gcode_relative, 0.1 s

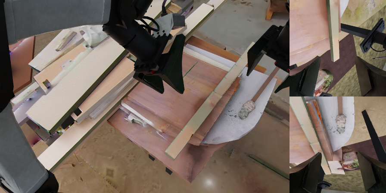R 322 -221 101, 12 1 -99, -61 -79 -8, 69. L 266 5 119, -4 -69 -72, -45 -63 63, 67. Camera -79 5 551, 58 10 -81, 11 -99 -5

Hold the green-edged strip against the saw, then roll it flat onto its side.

T1 G91 G1 X0.0 Y0.0 Z0.0 A0.0 B0.0 C0.0 S70.5
T2 G91 G1 X-0.2 Y0.0 Z-0.4
